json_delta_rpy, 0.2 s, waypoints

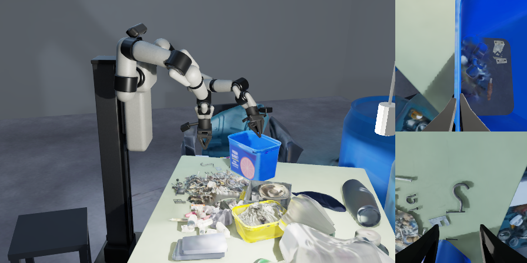R 291 -4 101, 2 0 -100, -8 100 0, 43. L 542 18 153, 33 -48 -81, -75 -66 9, 3. Camera 447 -1814 831, -10 93 -34, 99 10 0

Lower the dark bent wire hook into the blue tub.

{"right": {"position": {"x": -4.7, "y": 2.1, "z": -26.6}, "rotation": {"roll": 0.1, "pitch": 0.6, "yaw": 5.1}, "grip": 0.49}, "left": {"grip": 0.00}}
